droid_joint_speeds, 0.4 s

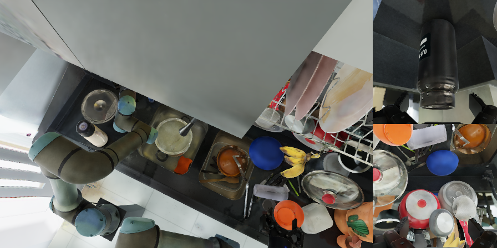R joints 11 -150 128 -85 -35 -69, 371 -369 403, 83 1 -55, 0 100 1, 87. L joints 85 -62 111 -186 -58 -26, 708 527 162, 65 49 -58, -60 80 0, 87. Camera 261 -32 1358, 27 13 -95, 43 -90 0

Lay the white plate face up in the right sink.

[0.00, 0.00, 0.00, 0.00, 0.00, 0.00, 0.00, -0.06, -0.54, 0.32, 0.40, -0.12, -0.03, 0.01]
